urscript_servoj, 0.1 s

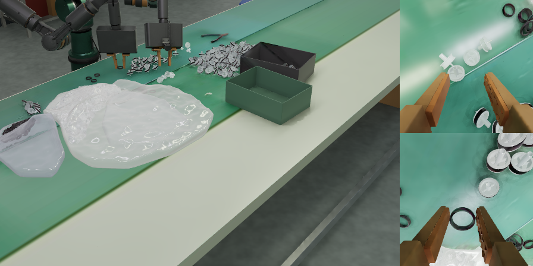R joints 144 -110 58 74 22 -127 100, 453 -168 52, -2 4 -100, 79 61 1, 23. L joints -123 -128 124 -67 7 88 -18, 562 -39 48, 30 -32 -90, -50 -86 14, 31. Camera 1802 -1306 826, -55 65 -53, 77 64 0
servoj([2.5177, -1.9236, 1.0125, 1.2919, 0.3791, -2.2177, 1.7507]) # right
rq_move(173) # right
servoj([-2.1412, -2.2272, 2.1688, -1.1659, 0.1249, 1.5396, -0.3056]) # left
rq_move(144) # left

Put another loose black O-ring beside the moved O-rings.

servoj([2.3861, -1.8941, 0.9645, 1.4794, 0.3729, -2.2783, 1.5853]) # right
rq_move(184) # right
servoj([-2.2745, -2.2775, 2.1218, -0.9139, 0.0823, 1.4174, -0.3416]) # left
rq_move(147) # left
